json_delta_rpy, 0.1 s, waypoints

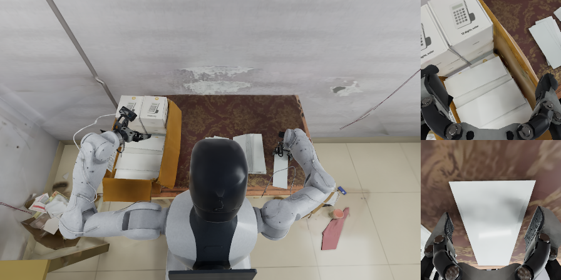R 442 -472 5, 0 0 -100, -22 -98 0, 104. L 430 334 373, 69 -41 -60, -53 -85 -4, 120. Camera -110 22 1267, 47 -3 -88, -2 -100 2

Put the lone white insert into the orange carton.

{"right": {"position": {"x": -0.4, "y": -0.3, "z": -0.6}, "rotation": {"roll": 0.2, "pitch": -0.1, "yaw": 0.1}, "grip": 0.74}, "left": {"position": {"x": 0.1, "y": 0.2, "z": 0.2}, "rotation": {"roll": 0.2, "pitch": 0.0, "yaw": -0.1}}}
